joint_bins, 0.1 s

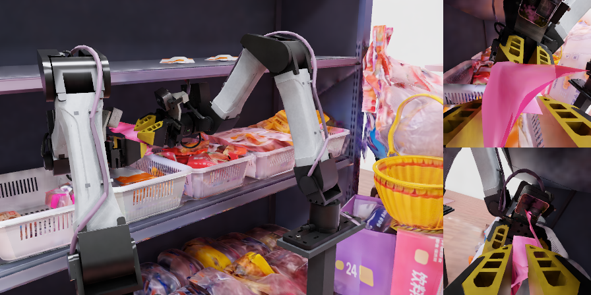R joints 7 108 55 46 -82 -28, 372 -40 198, 2 100 -2, 94 -1 34, 14. L joints -17 119 63 48 77 4, 378 -32 164, -7 -100 -3, -99 7 8, 50. Camera -482 489 412, 71 -66 -25, -68 -73 0

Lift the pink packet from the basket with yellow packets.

128 128 128 128 128 128 36 128 128 128 126 128 129 120
